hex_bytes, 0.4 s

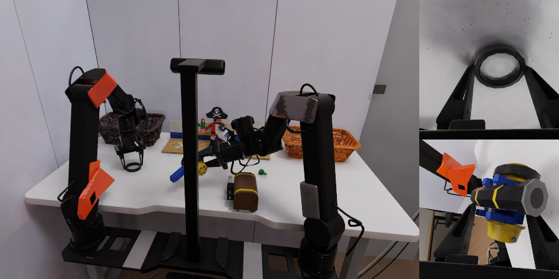R -32 417 764, -94 33 9, 33 82 46, 58. L -293 505 888, 2 100 1, 89 -2 46, 57. Camera 520, 0 41 91, 100 -1 0

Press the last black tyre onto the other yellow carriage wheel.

9A986769470A98A83BCFC800805705800800800D40
